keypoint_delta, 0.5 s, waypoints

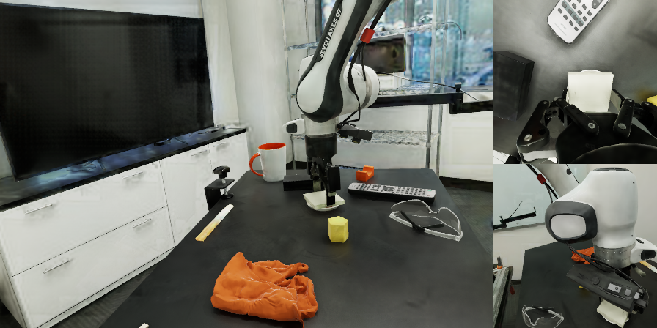R 158 337 754, 0 100 0, 18 0 -98, 81. Camera 362, -3 29 96, 99 11 0

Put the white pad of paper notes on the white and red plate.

R500451499500500507502500494
